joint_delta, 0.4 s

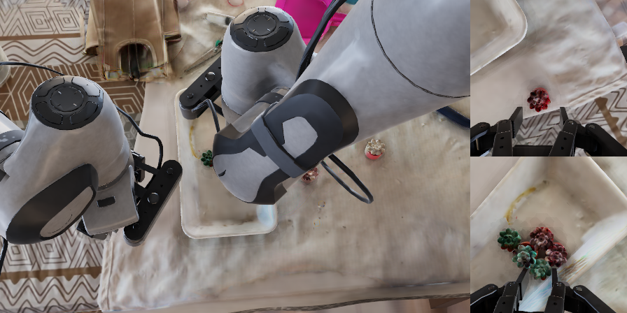R joints 17 14 12 -149 -9 162 -8, 371 -74 28, 0 0 -100, 71 -70 0, 35. L joints 18 4 -44 -166 18 167 78, 292 135 31, -1 2 -100, -85 53 2, 54. Camera 17 -6 849, 40 -5 -92, -8 -100 2

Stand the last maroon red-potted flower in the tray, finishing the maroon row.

R496485504484506502495501 L487510515499519520486464
